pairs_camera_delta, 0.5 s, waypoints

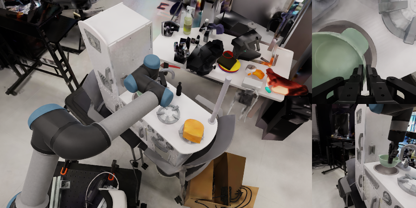R -43 -41 1200, -9 53 85, 22 84 -50, 5. Camera 1304, -1 -58 -81

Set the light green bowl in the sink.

position x=-6 y=+0 z=+7 rotation rx=-0.6 ry=-1.3 rz=-0.9 grip=-5
